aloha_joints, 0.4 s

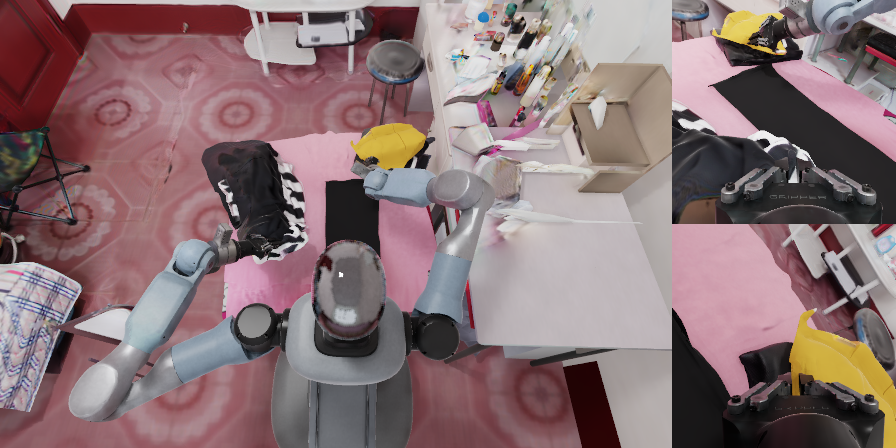R joints -125 -75 66 87 98 -18 27, 724 -75 88, 78 9 -62, 58 -49 65, 9. L joints 154 -27 -126 -137 -83 37 33, 311 209 200, 45 -65 -61, -70 -68 22, 10. Camera -161 13 1259, 45 2 -89, 3 -100 -1
[2.691, -0.473, -2.198, -2.383, -1.449, 0.643, 0.568, 0.10, -2.178, -1.309, 1.150, 1.511, 1.707, -0.314, 0.471, 0.09]

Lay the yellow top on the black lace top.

[2.691, -0.473, -2.198, -2.383, -1.449, 0.643, 0.568, 0.00, -2.210, -1.320, 1.190, 1.506, 1.688, -0.376, 0.486, 0.00]
